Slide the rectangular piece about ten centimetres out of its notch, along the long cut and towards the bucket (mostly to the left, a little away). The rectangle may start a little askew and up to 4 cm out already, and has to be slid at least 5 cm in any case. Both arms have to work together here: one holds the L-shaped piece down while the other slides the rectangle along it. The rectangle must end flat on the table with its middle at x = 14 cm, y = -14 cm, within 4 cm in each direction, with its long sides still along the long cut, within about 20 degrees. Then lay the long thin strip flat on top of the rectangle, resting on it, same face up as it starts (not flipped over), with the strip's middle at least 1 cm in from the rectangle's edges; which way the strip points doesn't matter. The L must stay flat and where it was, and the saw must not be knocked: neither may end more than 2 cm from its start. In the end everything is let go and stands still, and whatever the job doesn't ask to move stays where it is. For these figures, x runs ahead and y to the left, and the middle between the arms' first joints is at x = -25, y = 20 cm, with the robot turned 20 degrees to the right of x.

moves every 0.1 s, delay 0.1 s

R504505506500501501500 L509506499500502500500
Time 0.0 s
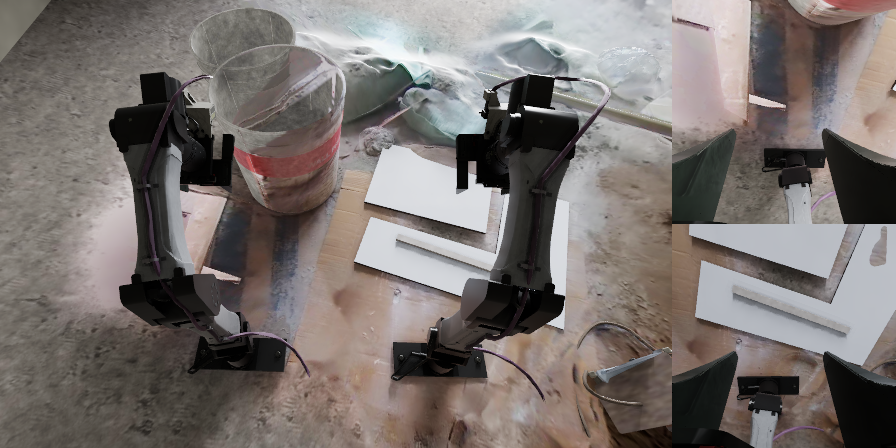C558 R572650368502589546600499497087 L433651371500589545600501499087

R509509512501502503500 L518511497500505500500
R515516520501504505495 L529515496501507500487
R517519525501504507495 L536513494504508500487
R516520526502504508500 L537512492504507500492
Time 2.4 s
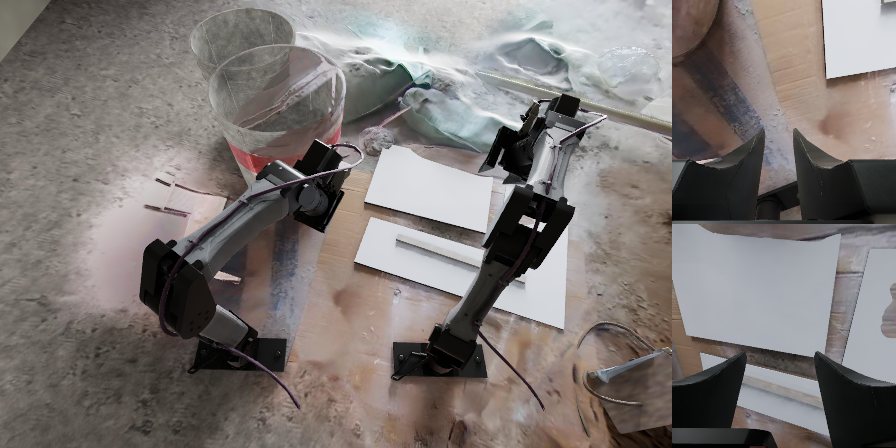C558 R601687409486585551590533471069 L492687369523590538586500449028

R515505525505505507493 L527512506501506500491
R517504529506506507493 L532511510502506499491
R521507533507506508495 L539516513502508499494
R516505524505505506500 L531507511502507498500
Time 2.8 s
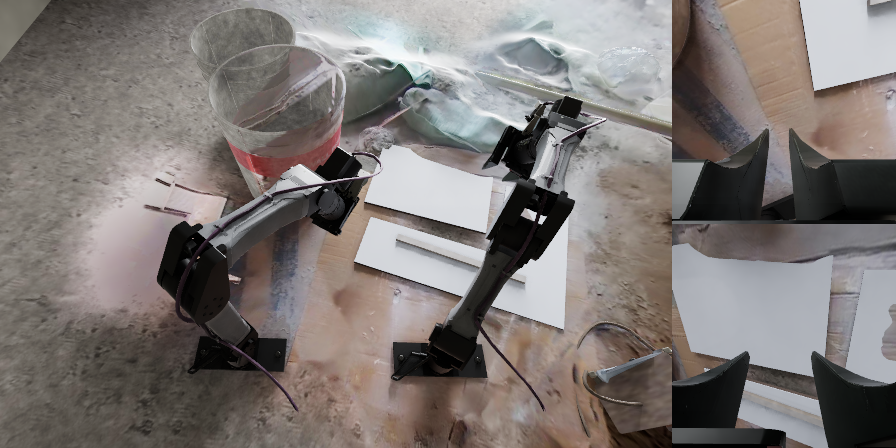C558 R605692415484583553587537468063 L499693370523591535583500444020

R516507524505505507495 L533501513503508497490
R517505528506506507500 L539499516504509496491
R520509531507507508500 L547505518504511496495
R514508521505506507500 L535504512503509497500
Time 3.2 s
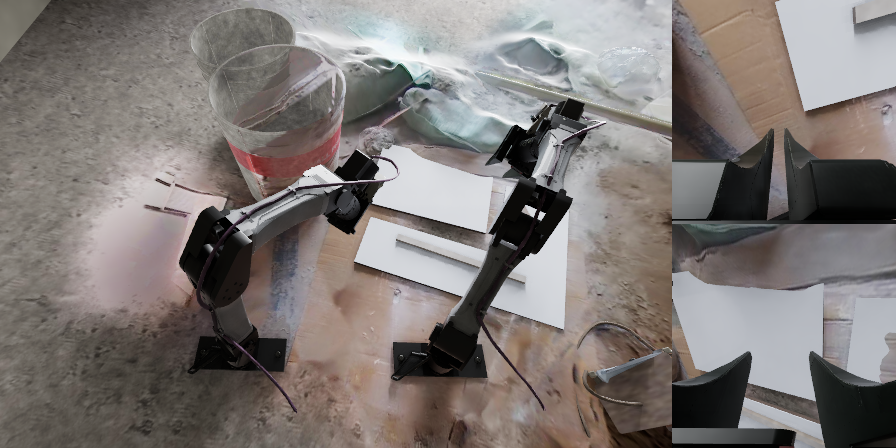C558 R610697423482581555583543465058 L508698374524591533579501439010

R512510517504505507500 L534505511503510496490
R512509519505504505500 L539506513503512496490
R513510521506503505500 L544509514503513496500
R511521516504503504500 L537520510502511497500
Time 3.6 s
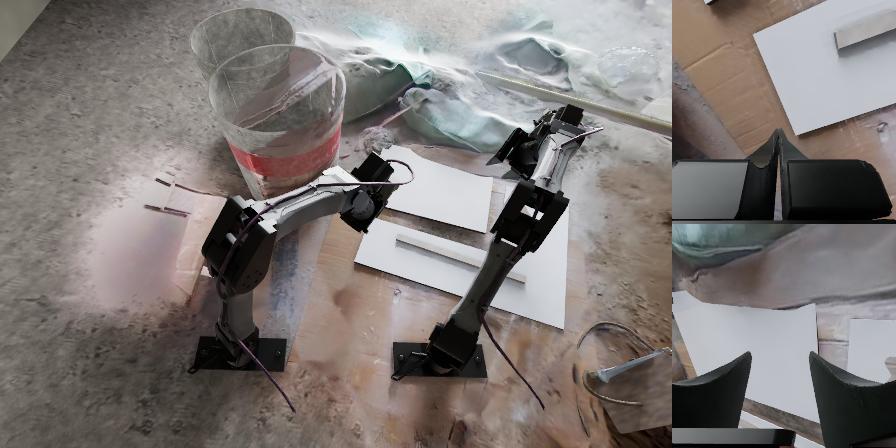C558 R613704427480580557579547461058 L517704377527591531574501433000

R508525511504502503500 L529523508502507496500
R505519506503501502500 L521516506502505496500
R501520500500501504500 L513517500500503498500
R502517501501501503500 L508520496499503499500
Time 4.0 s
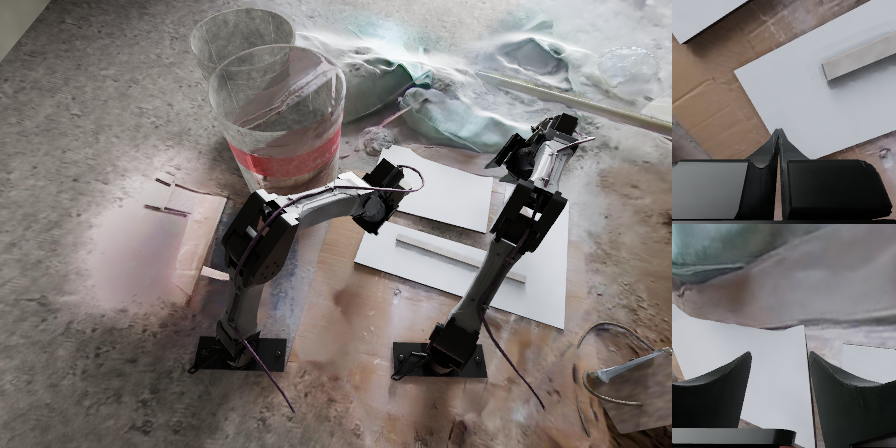C558 R615712431480579559578549461058 L524711381531590532571501429000

R501517501501501503500 L505521494499503500500
R500517499501501503500 L503520493498503501500
R501513500501501503500 L503516493498503501500
R501509499501501503500 L504513494498503501500
